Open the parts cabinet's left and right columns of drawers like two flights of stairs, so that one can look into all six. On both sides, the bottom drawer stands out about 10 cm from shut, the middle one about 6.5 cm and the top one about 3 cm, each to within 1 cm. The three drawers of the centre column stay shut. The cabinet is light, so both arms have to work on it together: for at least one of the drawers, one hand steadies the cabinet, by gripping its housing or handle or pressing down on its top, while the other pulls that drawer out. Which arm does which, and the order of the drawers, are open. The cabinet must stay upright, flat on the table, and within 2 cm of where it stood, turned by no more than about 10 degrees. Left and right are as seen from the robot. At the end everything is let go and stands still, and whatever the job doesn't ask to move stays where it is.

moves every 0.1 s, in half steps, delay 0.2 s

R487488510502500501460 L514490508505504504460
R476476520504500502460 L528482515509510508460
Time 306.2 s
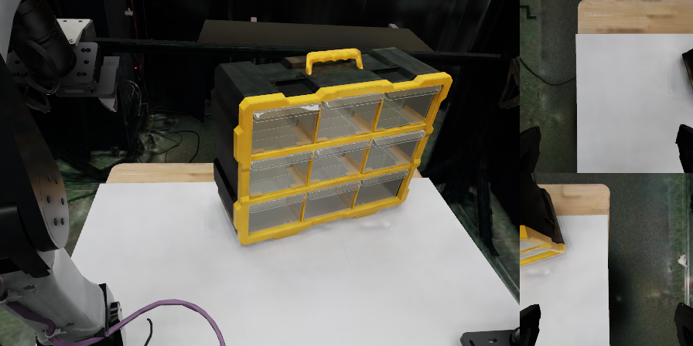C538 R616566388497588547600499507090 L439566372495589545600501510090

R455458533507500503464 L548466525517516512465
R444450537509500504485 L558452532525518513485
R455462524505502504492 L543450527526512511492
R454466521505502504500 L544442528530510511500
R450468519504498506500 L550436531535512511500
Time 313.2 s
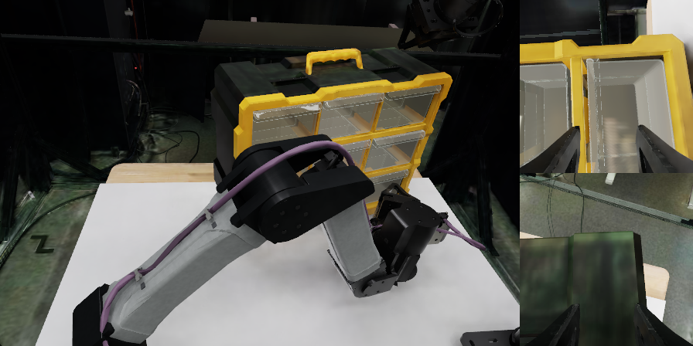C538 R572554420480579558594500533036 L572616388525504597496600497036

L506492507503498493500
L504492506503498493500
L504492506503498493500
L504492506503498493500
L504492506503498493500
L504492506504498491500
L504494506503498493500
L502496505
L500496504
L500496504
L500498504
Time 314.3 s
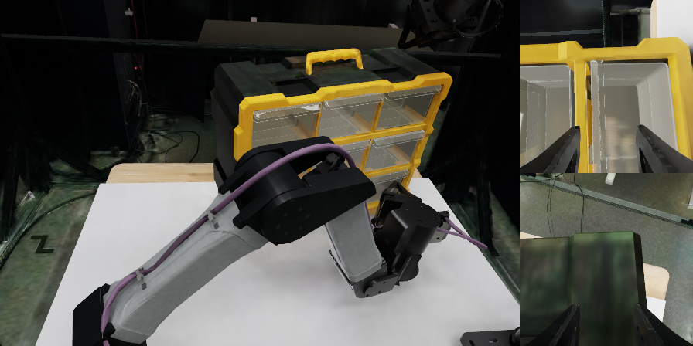C538 R572554420480579558594500533036 L573615389525502597498600499036

L500498504
L500498504
L500498504
L500498504
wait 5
R507516494 L500506511
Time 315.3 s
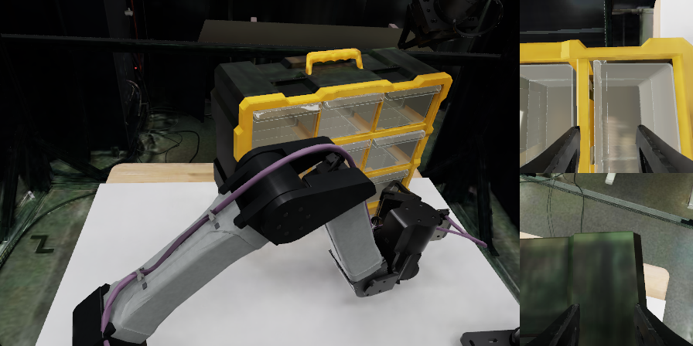C538 R572554420480579558594500533036 L573615389524501597499600499036

R511528490 L500510520
R512524492 L500510520
R507512503506502501500 L498506519
R501506513510502502500 L500502515
R501510512506502501500 L504500511
R503516512 L507500505
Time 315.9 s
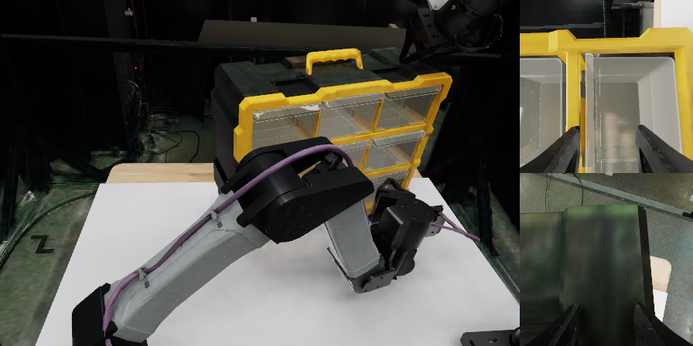C538 R573559417480580557594500533036 L571616393521501598499600499036

R503522512 L508502501
R504528511 L510502498
R506534507 L510502498
R506538507495502498500 L510502498
R505538504493502497500 L508502497
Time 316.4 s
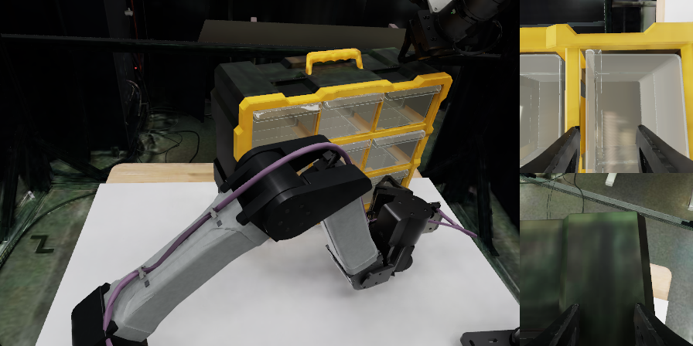C538 R573559418479577561594500533036 L571616394521501598500600499036

R505538504490502498500 L508502497
R505538502488502497500 L508502497
R506538501486502496500 L505504498
R504538500487502494500 L505504498
R506538501487502494500 L505502498
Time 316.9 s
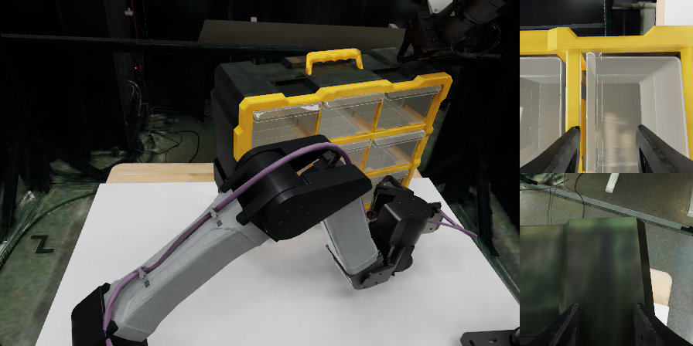C538 R573559419478575563594500533036 L571616394522501598500600499036

R506538501486502496500 L505502498
R508538501486502496500 L505502498
R506538501486502496500 L505502498
R504538500487502494500 L505502498
R504538500487502494500 L505502498
R506538501486502496500 L505500498
R508538501486502496500 L505500498
R506538501486502496500
R504538500487502494500
R506538501487502494500
R506538501486502496500
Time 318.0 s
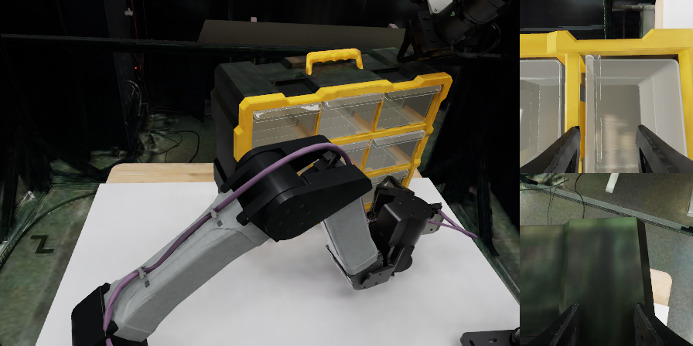C538 R573559419478575563594500533036 L572616394523501597500600499036

R508538501486502496500
R506538501486502496500
R504538500487502494500
R504538500487502494500
R506538501487502494500
R508538501486502496500
R508538501486502496500
R506538501486502496500
R504538500487502494500 L496498509500496500495
R506538501487502494500 L493494516501494498495
R506538501487502494500 L491492520502494496492
R506538501486502496500 L487496520501494498492
R506538501486502496500 L486498516501494498492
R506538501486502496500 L491498511501496498492
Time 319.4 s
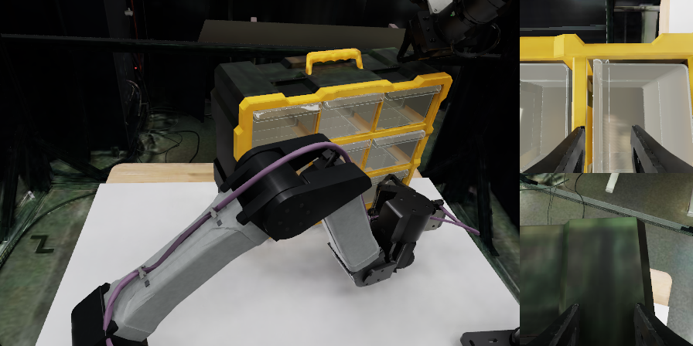C538 R573559419478575563594500533036 L572614396523500597501600500028

R506538501486502496500 L492496509501496498492
R506538501487502494500 L490496507501496498492
R504538500487502494500 L491496505501496498493
R504538500487502494500 L492496503500498500494
R504538500486502496500 L493500501500498500495
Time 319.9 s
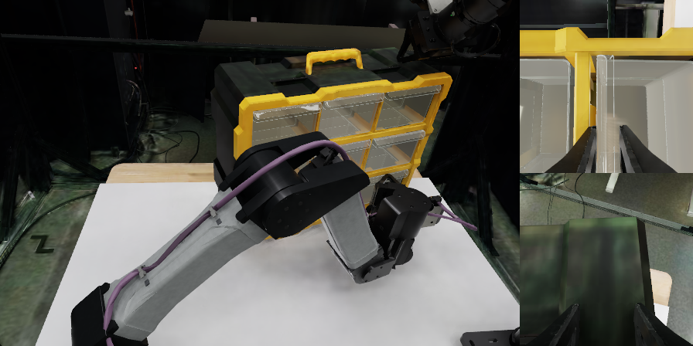C538 R573559419478575563594500533036 L572614397522499598502600500013

R506538501486502496500 L494500499497498501495
R506538501486502496500 L502500481498498499495
R504538500486502496500 L508500462498498499506
R504538500487502494500 L516500439
R504538500487502494500 L525500417
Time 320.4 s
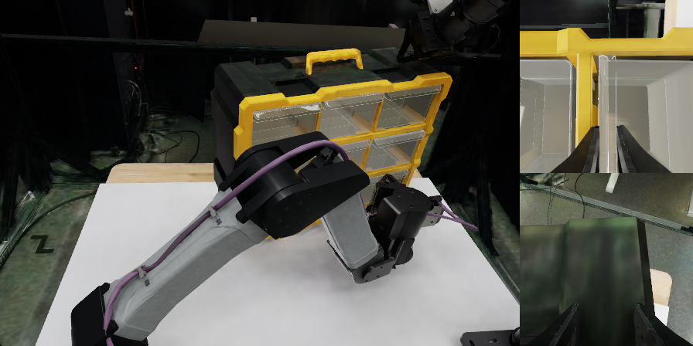C538 R573559419478575563594500533036 L572613397522499598501600501011

R504538500486502496500 L521500426
R506538501486502496500 L517500436
R504538500486502496500 L513500445
R504538500487502494500 L511500450
R504538500487502494500 L512500453
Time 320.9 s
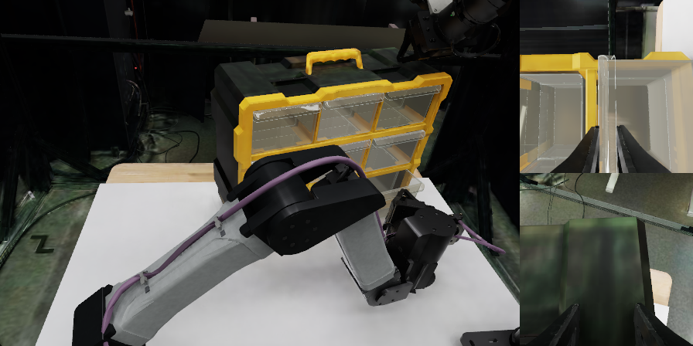C538 R573559419478575563594500533036 L577613385522499598501600501011

R504538500486502496500 L506500467
R506538501486502496500 L503500473
R504538500486502496500 L503500477498496495500
R504538500487502494500 L504500476498496495500
R504538500487502494500 L505500474498498495500
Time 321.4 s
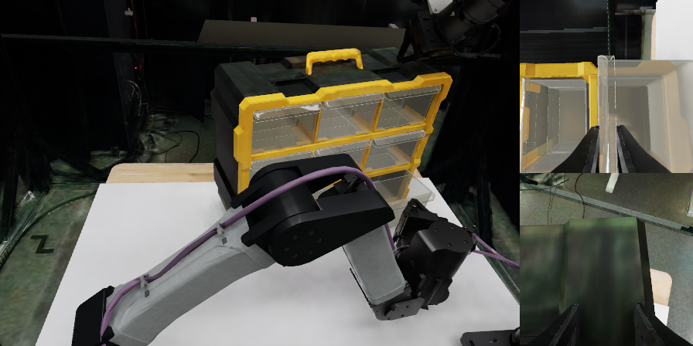C538 R573559419478575563594500533036 L579613378522499597500600501011

R504536500486502496500 L505500474
R506538501486502496500 L504500476
R506538501486502496500 L503500477
R504538500486502496500 L502500481
R504536500487502494500 L499500487
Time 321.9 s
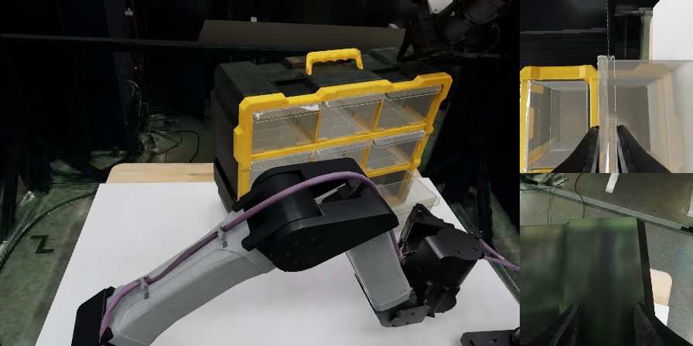C538 R573559419478575563594500533036 L580613375522500597500600500011

R504536500487502494500 L500500491
R504538500486502496500 L499500493
R506538501486502496500 L499500493500496496500
R506538501486502496500 L499500493500496496500
R504538500486502496500 L499500493498496495500
R504536500487502494500 L499500493
R504538500487502494500 L499500493
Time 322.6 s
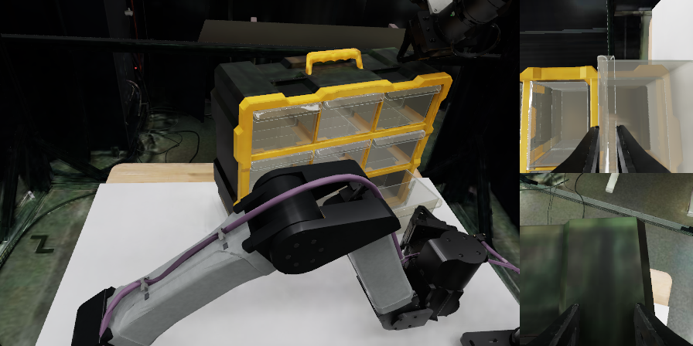C538 R573559419478575563594500533036 L581613374522500597500600500011

R504538500487502494500 L499500493
R506536501486502496500 L499500493
R506538501486502496500 L499500493
R504538500486502496500 L498500495
R504538500487502494500 L496500498
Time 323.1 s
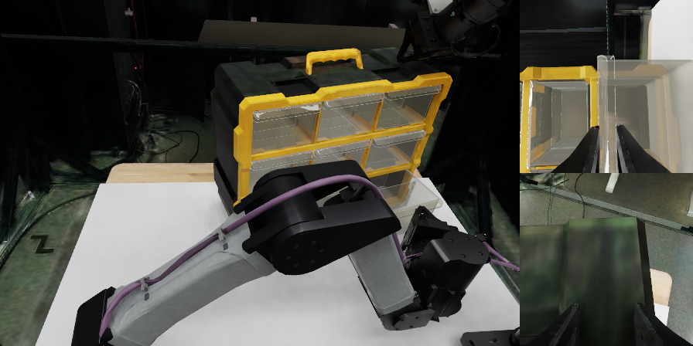C538 R573559419478575563594500533036 L581613373522500598500600500011

R504536500487502494500 L496500500
R504538500486502496500 L496500500
R506538501486502496500 L496500500
R507538499486502496500 L496500500
R504538500487502494500 L496500500
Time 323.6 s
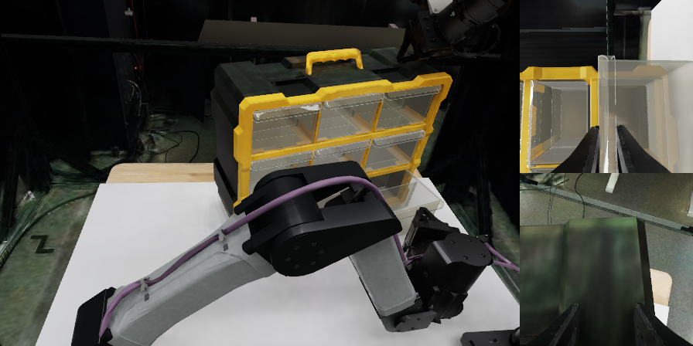C538 R573559419478575563594500533036 L581613373522500598501600500011

R504536500487502494500 L496500500
R504538500486502496500 L496500500
R506538501486502496500 L496500500
R504538500486502496500 L496500500
R504538500487502494500 L496500500
R504536500487502494500 L496500500
R504536500486502496500 L496500500500500500526
R506536501486502496500 L496500500500500500526
R506538501486502496500 L497498501501500503516
R504538500486502496500 L502496501502502505500
R504538500487502494500 L509494489502504505500
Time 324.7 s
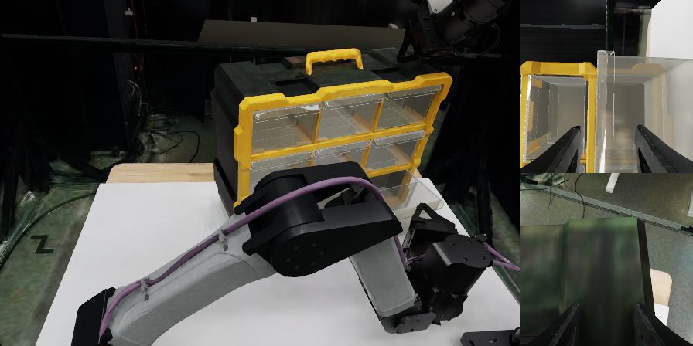C538 R573559419478575563594500533036 L581614373520500598504600499035

R504538500487502494500 L515494476503504508500
R504538500486502496500 L519480467503504508500
R507536499486502496500 L521464463503502508500
R504538500486502496500 L513430486503498508500
R504536500487502494500 L505396509505496509500
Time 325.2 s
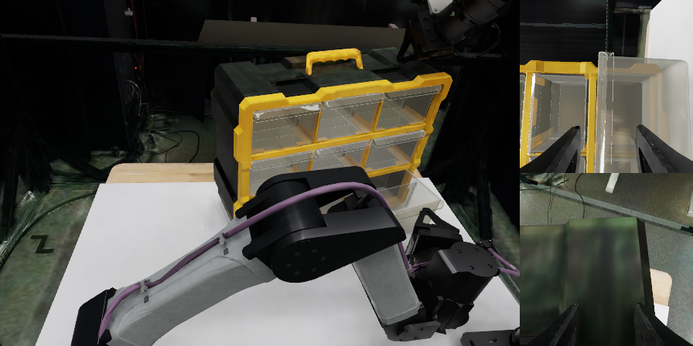C538 R573559419478575563594500533036 L581614369520500598505600499036

R504538500487502494500 L492374549507494505500
R504538500486502496500 L483368578507494503500
R506538501486502496500 L474392598507496505500
R506538501486502496500 L474424598505498509500
R504538500487502494500 L484444580503504512500
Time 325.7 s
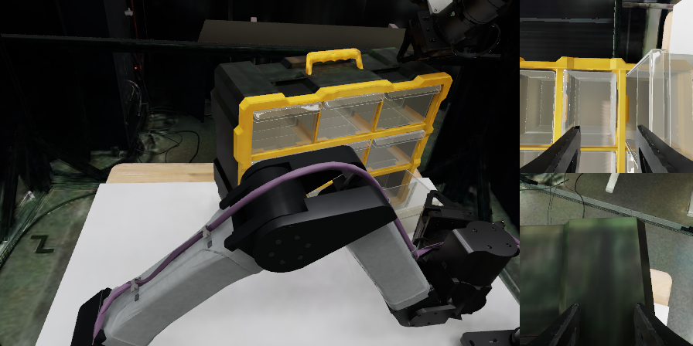C538 R573559419478575563594500533036 L579601371515499599505600500036

R504538500487502494500 L501456548503510512500
R504538500486502496500 L507458538504512511500
R506538501486502496500 L507456534505512509500
R506538501486502496500 L504454537505510509500
R504538500487502494500 L500454539506508507500
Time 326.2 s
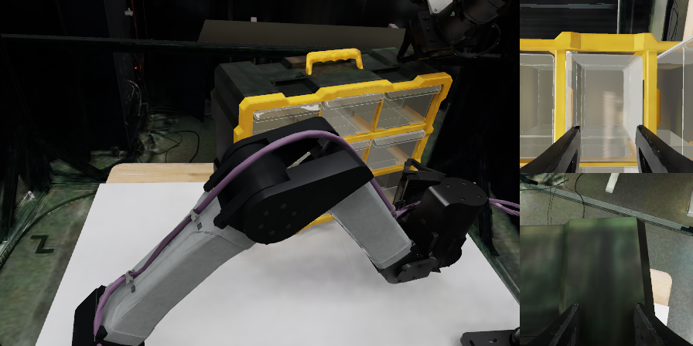C538 R573559419478575563594500533036 L574598384511499599503600500036

R504538500487502494500 L499454537506508507500
R504538500486502496500 L505454524505508504500
R507536499486502496500 L508454521505510504500
R504538500486502496500 L508454521505510504500
R504538500487502494500 L504454526505508504500
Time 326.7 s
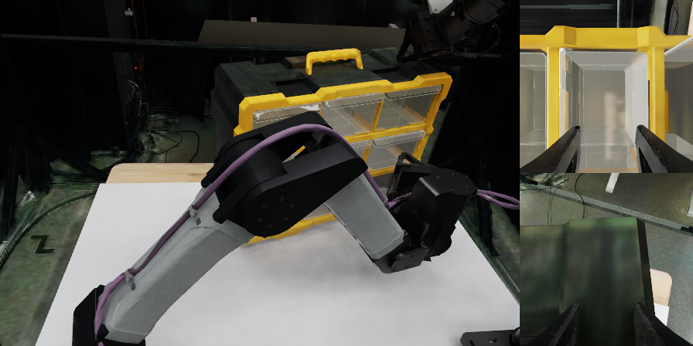C538 R573559419478575563594500533036 L572598389511500599502600500036

R504536500487502494500 L502456529505508504500
R504536500486502496500 L503454523505508502500
R506538501486502496500 L508454517505508502500
R506538501486502496500 L510454511505508502500
R504538500487502494500 L510454511505508502500
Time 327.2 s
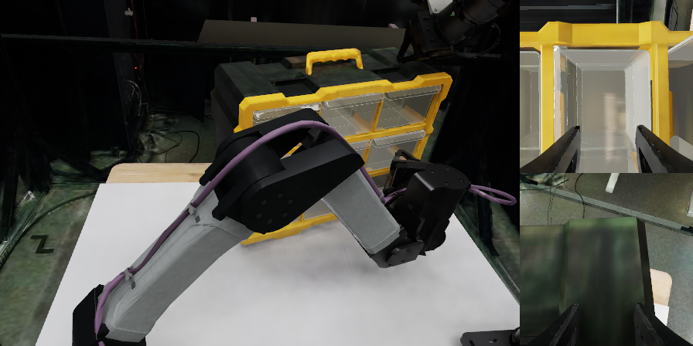C538 R573559419478575563594500533036 L571598391511500599501600500036

R504538500487502494500 L509454510505508502500
R504538500486502496500 L509454508505508502500
R507536499486502496500 L509454508505508502500
R504538500486502496500 L509454510505508502500
R504538500487502494500 L509454510505508502500
R504538500487502494500 L509454510505508502500
R504538500486502496500 L509454510505508502500
R506538501486502496500 L509454510505508502500
R506538501486502496500 L507458510505506502500
R504538500486502496500 L506470507504504502500
R504536500487502494500 L505486502
R504538500487502494500 L506498501
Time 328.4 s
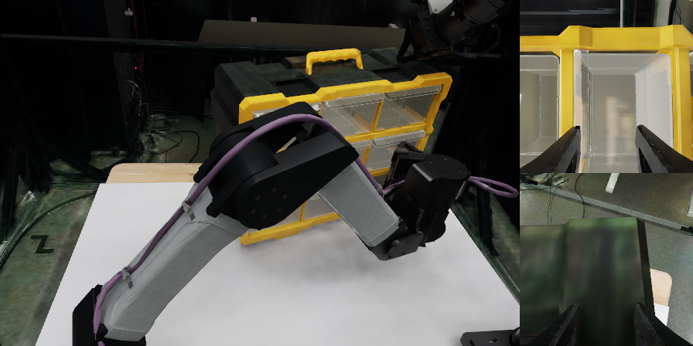C538 R573559419478575563594500533036 L572593393514499599501600501036

R504538500486502496500 L504500500
R506538501486502496500 L504500500
R506538501486502496500
R504538500487502494500
R504538500487502494500
R504538500486502496500
R506538501486502496500
R504538500486502496500
R504538500487502494500
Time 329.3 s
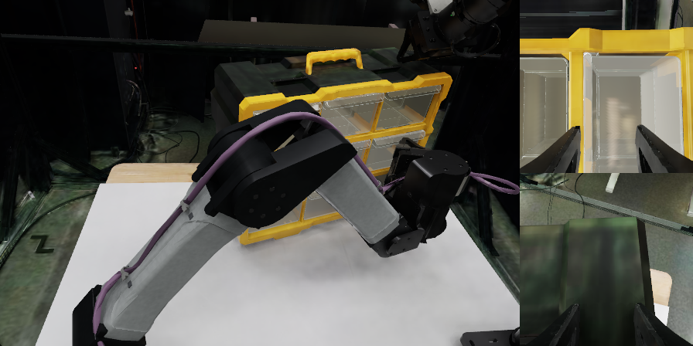C538 R573559419478575563594500533036 L572592393515498599501600502036

R504538500487502494500 L500504500
R504536500486502496500 L500504500
R506538501486502496500 L495500511500498500495
R506538501486502496500 L491496520501496498495
R504538500487502494500 L491492525502494496492
R504538500487502494500 L490494524502494496492
R504538500487502494500 L493500516501496498492
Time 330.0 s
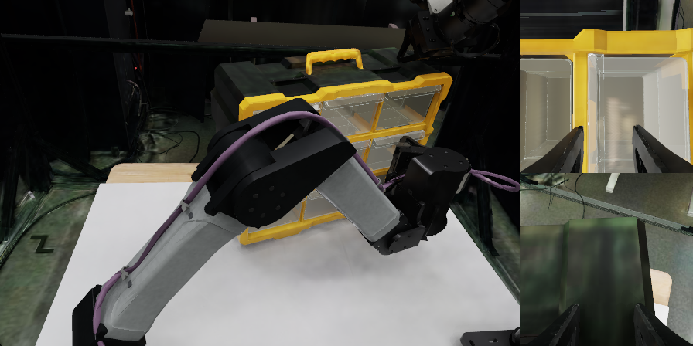C538 R573559419478575563594500533036 L572591394514497599501600502030

R506538501486502496500 L495506507500498500492
R506538501486502496500 L498506504500498500492
R504536500486502496500 L498504504500498500492
R504536500486502496500 L498504504500498500493
R504536500486502496500 L497502501500500500494
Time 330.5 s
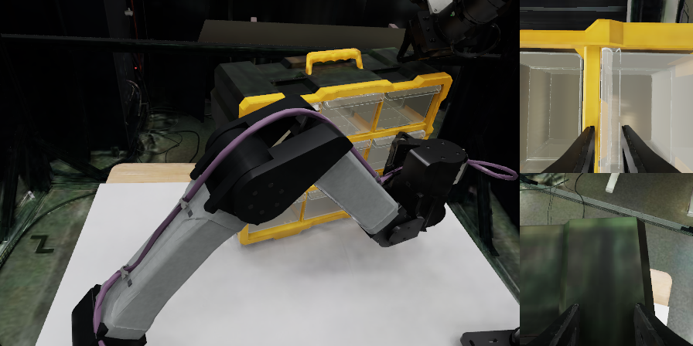C538 R573559419478575563594500533036 L572589396512496599503600503017

R504536500487502494500 L498500499501500498495
R504536500487502494500 L499500497501500498495
R504536500487502494500 L506500481502500496495
R504536500487502494500 L512500462500500496506
R504536500487502494500 L516500448
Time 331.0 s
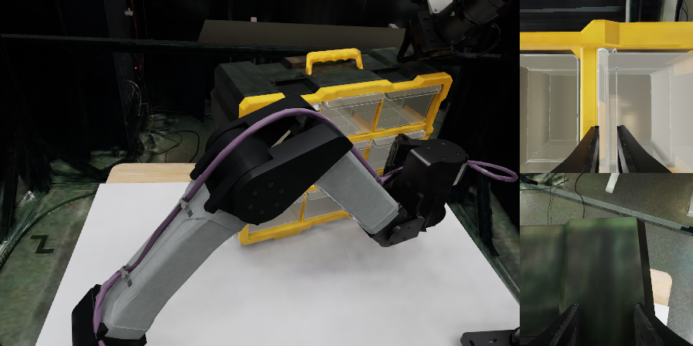C538 R573559419478575563594500533036 L572589396512497599501600503011

R504536500487502494500 L521500437
R504536500487502494500 L520500439
R505536498487502494500 L515500450
R504536500487502494500 L511500461
R504536500487502494500 L509500469
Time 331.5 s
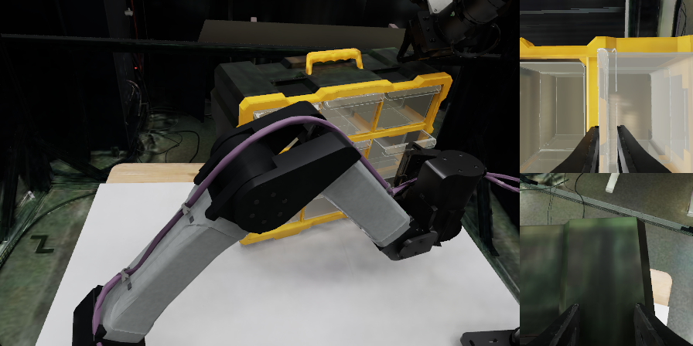C538 R573559419478575563594500533036 L575589389512497599500600503011

R504536500487502494500 L508500473501498494500
R504536500487502494500 L508500473501498494500
R504536500487502494500 L508500473501498494500
R504536500487502494500 L508500471501498494500
R504536500487502494500 L507500475501498494500
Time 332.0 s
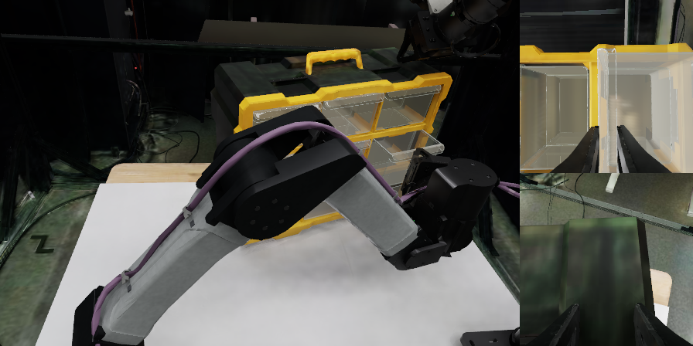C538 R573559419478575563594500533036 L576589384513497599500600503011

R504536500487502494500 L505500483501498494500
R505536498487502494500 L503500488501498494500
R504536500487502494500 L502500490501498494500
R504536500487502494500 L502500490501498494500
R504536500487502494500 L502500490501498494500
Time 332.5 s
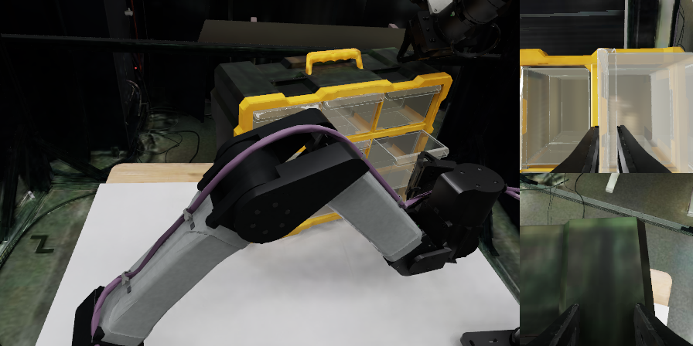C538 R573559419478575563594500533036 L577589382513497599500600503011

R505536498487502494500 L502500490501498494500
R504536500487502494500 L502500490501498494500
R504536500487502494500 L501500492501498494500
R504536500487502494500 L500500496501498494500
R505536498487502494500 L498500499501498494500
R504536500487502494500 L499500502501498494500
R504536500487502494500 L498500504501498494500
R504536500487502494500 L497500503501498494500
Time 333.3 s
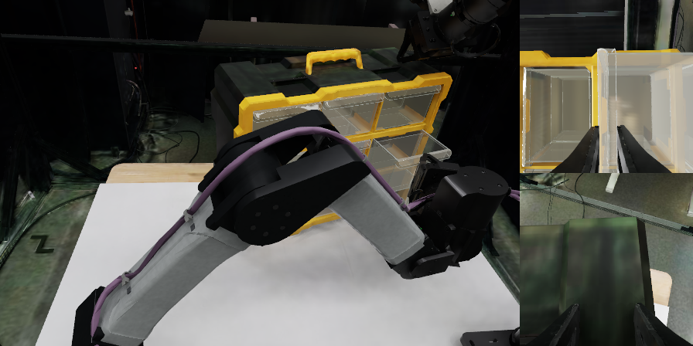C538 R573559419478575563594500533036 L578589381513497599500600503011

R504536500487502494500 L498500504501498494500
R505536498487502494500 L498500504501498494500
R504536500487502494500 L498500504501498494500
R504536500487502494500 L498500504501498494500
R504536500487502494500 L497500503501498494500
R505536498487502494500
R504536500487502494500 L499502502501498494526
R504536500487502494500 L499502502501498494526
R504536500487502494500 L499508502501500498516
R504536500487502494500 L500526500499500508500
R504536500487502494500 L503528488498500510500
R505536498487502494500 L509528475498502510500
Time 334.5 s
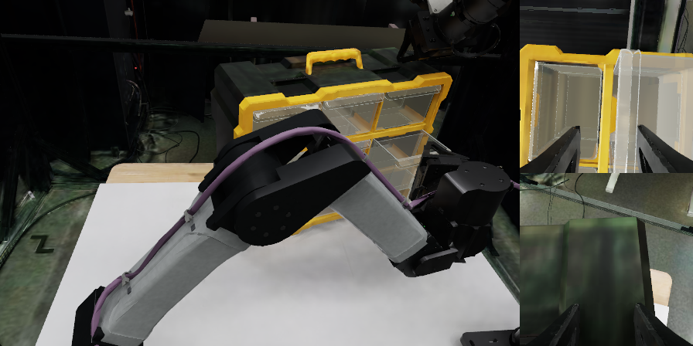C538 R573559419478575563594500533036 L578586381512495599507600504036

R505536498487502494500 L513510466500500511500
R505536498487502494500 L514492463503500512500
R505536498487502494500 L506456485507496514500
R505536498487502494500 L495428511512492516500
R505536498487502494500 L478422556514490517500
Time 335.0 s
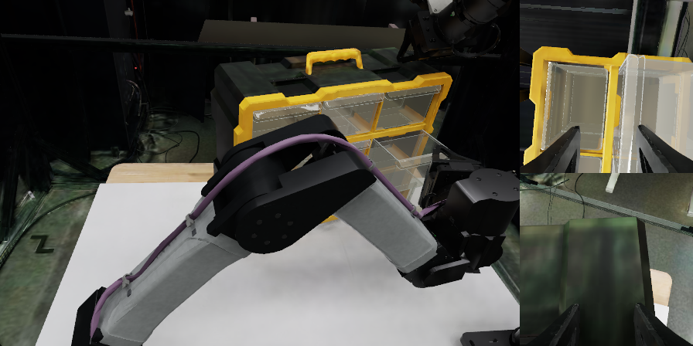C538 R573559419478575563594500533036 L579584376511494599509599505036

R505536498487502494500 L464422587516490518500
R505536498487502494500 L461446594511492520500
R505536498487502494500 L470464578509498519500
R505536498487502494500 L487474549505504518500
R505536498487502494500 L500476530504508515500
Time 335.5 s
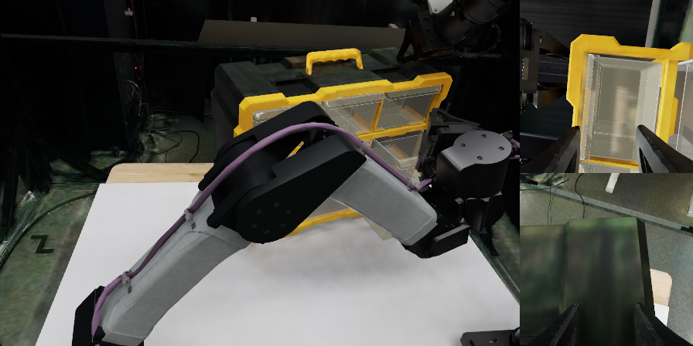C538 R573559419478575563594500533036 L576572384504487599508599513036

R504536500487502494500 L504476521505510513500
R505536498487502494500 L503480519503508512500
R505536498487502494500 L499486522502506514500
R505536498487502494500 L496486524501506513500
R505536498487502494500 L495488526501506513500
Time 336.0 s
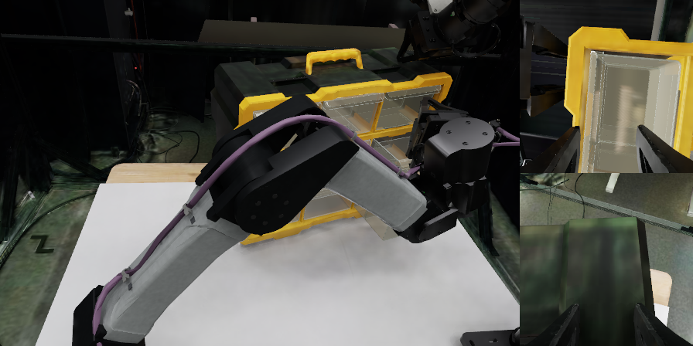C538 R573559419478575563594500533036 L574570390503485599506599515036

R505536498487502494500 L495490526501506513500
R505536498487502494500 L496490524501506512500
R505536498487502494500 L497490516501506512500
R505536498487502494500 L500490511501506512500
R505536498487502494500 L500490509500506511500
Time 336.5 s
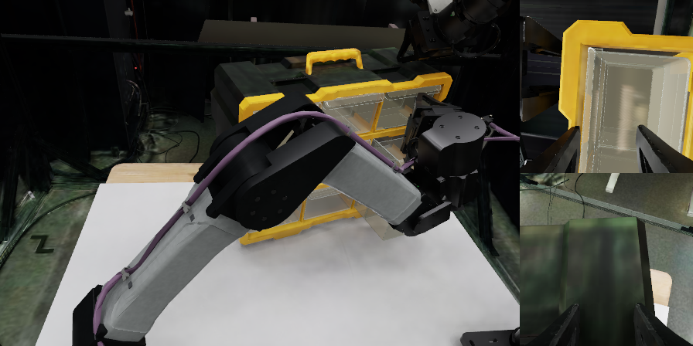C538 R573559419478575563594500533036 L573569393503484599505599516036

R504536500487502494500 L500490509500506511500
R505536498487502494500 L500490509500506511500
R505536498487502494500 L500490509500506511500
R505536498487502494500 L500490509500506511500
R505536498487502494500 L499492506500504509500
R504536500487502494500 L498498504500504509500
R505536498487502494500 L502506501499502506500
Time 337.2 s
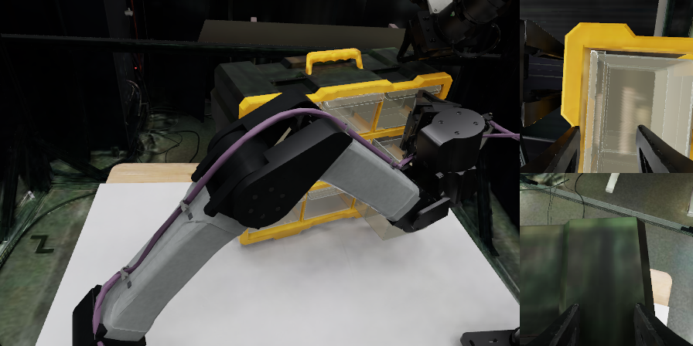C538 R573559419478575563594500533036 L573568394505484599504599516036

R505536498487502494500 L503514499499502508500
R505536498487502494500 L500516500499500508500
R505536498487502494500 L500514500499500508500
R505536498487502494500 L500514500499500508500
R505536498487502494500 L500514500499500508500
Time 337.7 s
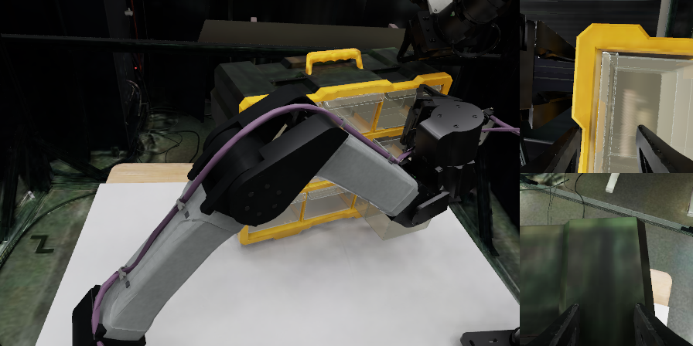C538 R573559419478575563594500533036 L573566395506483598504599517036

R505536498487502494500 L500514500499500508500
R505536498487502494500 L498514499498500505500
R505536498487502494500 L498514499498500505500
R505536498487502494500 L498514499498498505500
R504536500487502494500 L498512499
R505536498487502494500 L498510499
R505536498487502494500 L498510499
R505536498487502494500 L498510499
R505536498487502494500 L498510499
R505536498487502494500 L497510501
R505536498487502494500 L494510508498498504495
R505536498487502494500 L492508518499496502495
R505536498487502494500 L490506522500494500492
R505536498487502494500 L490502522501494498492
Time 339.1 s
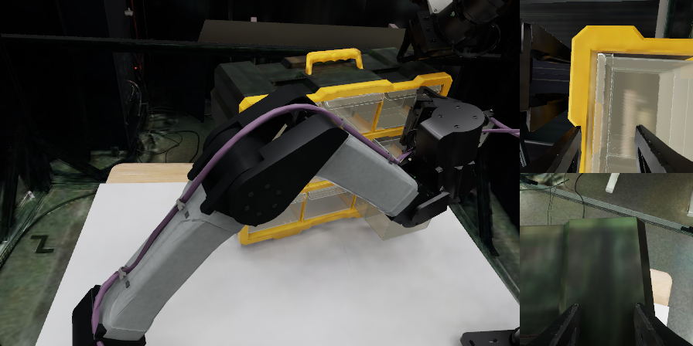C538 R573559419478575563594500533036 L573567395506484598502599516033

R505536498487502494500 L492500518501494498492
R505536498487502494500 L493498516501494498492
R505536498487502494500 L491498516501494498492
R505536498487502494500 L491498516501494498492
R505536498487502494500 L493498512501496498492
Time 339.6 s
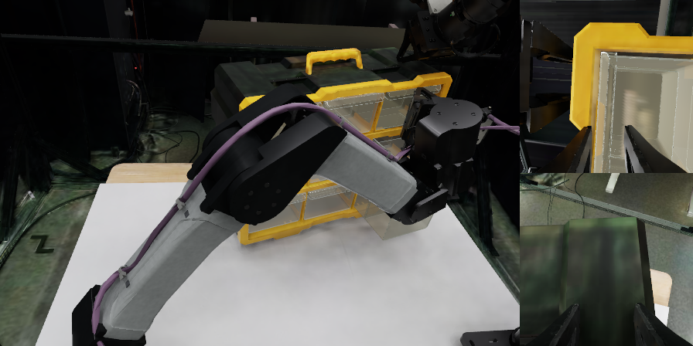C538 R573559419478574563594500533036 L572566396506483598503599517019

R505536498487502494500 L498498505501498498494
R505536498487500494500 L498500504500498500495
R505536498487502494500 L499500502500498500495
R505536498486502496500 L504502491501498498495
R505536498486502496500 L508502482499498497506
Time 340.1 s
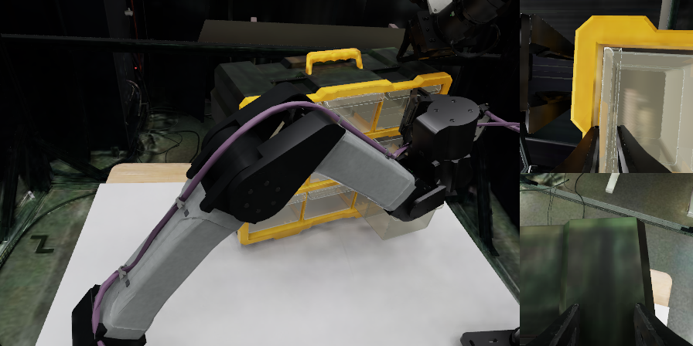C538 R573559419478574563594500533036 L572566397505483598503599517011

R505536498487502494500 L509500474
R505536498487500494500 L507500479
R505536498487502494500 L509500475501498494500
R505536498486502496500 L509502474501498494500
R505536498486502496500 L509502474501498494500
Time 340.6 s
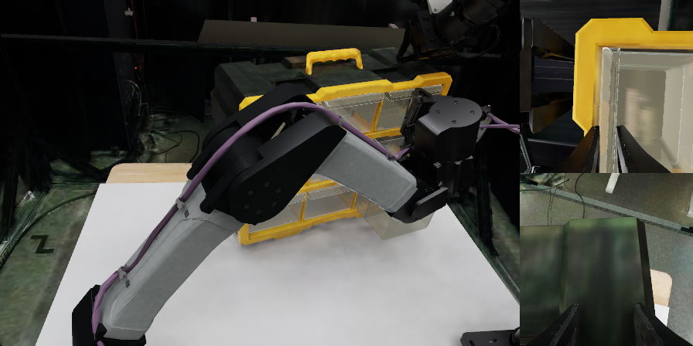C538 R573559419478574563594500533036 L572566396505483598501599517010

R505536498487502494500 L508500471501498494500
R505536498487502494500 L508502471501498494500
R505536498487502494500 L508502477501498492500
R505536498487502494500 L505500483501498492500
R505536498487502494500 L504500486501498492500
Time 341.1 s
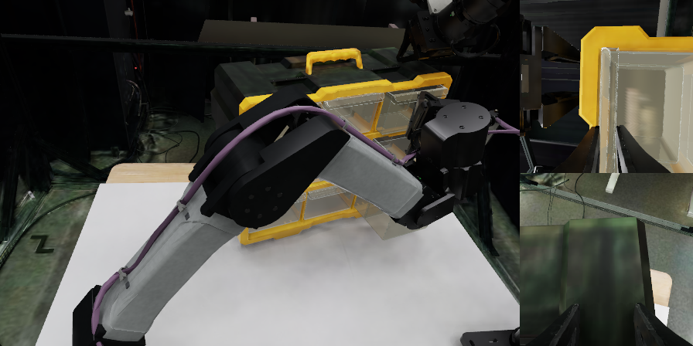C538 R573559419478574563594500533036 L573566393505483598500599517010

R505536498487500494500 L502502490501498492500
R505536498487502494500 L502500490502498490500
R505536498486502496500 L502500490500498489500
R505536498486502496500 L502500490500498489500
R505536498487500494500 L502500490500498489500
R505536498487502494500 L502502490500498489500
R505536498487502494500 L502500490500498489500
R505536498486502496500 L502500490502498490500
R505536498486502496500 L501500492502498490500
